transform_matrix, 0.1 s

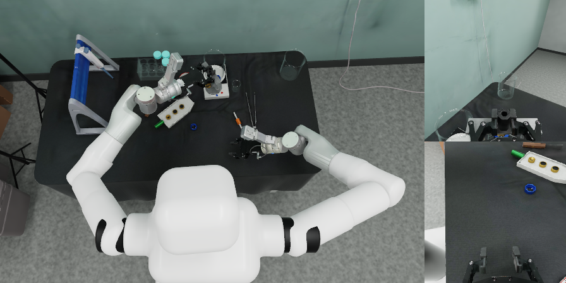R 351 -104 66, 13 80 -59, 99 -16 0, 38. L 579 -9 273, 54 -83 -12, -83 -55 7, 18. Camera -42 -16 1229, 34 0 -94, 0 -100 0
right matrix: 0.094 0.987 0.130 0.351 0.578 -0.161 0.800 -0.104 0.810 0.000 -0.586 0.066; gripper: 0.038
left matrix: 0.127 -0.831 0.542 0.579 -0.059 -0.552 -0.832 -0.009 0.990 0.074 -0.119 0.273; gripper: 0.018

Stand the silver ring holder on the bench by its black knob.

right matrix: 0.095 0.987 0.131 0.351 0.578 -0.161 0.800 -0.104 0.810 0.000 -0.586 0.066; gripper: 0.039
left matrix: 0.125 -0.906 0.405 0.520 -0.078 -0.416 -0.906 -0.004 0.989 0.081 -0.122 0.243; gripper: 0.000
